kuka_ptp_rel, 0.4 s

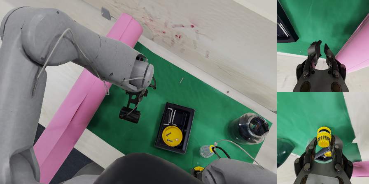R joints 31 -79 -71 -116 -148 -17 -17, 274 -167 53, 0 0 -100, -81 59 0, 44. L joints -29 -71 64 -97 90 -30 12, 381 199 90, 0 0 -100, -29 96 0, 8. Camera 175 44 1019, 23 15 -96, 56 -83 0

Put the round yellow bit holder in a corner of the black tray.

R: PTP_REL {A1 5.48, A2 0.15, A3 5.77, A4 -1.00, A5 8.41, A6 -1.76, A7 -5.64}
R: GRIP(0.0)
L: GRIP(6.9)
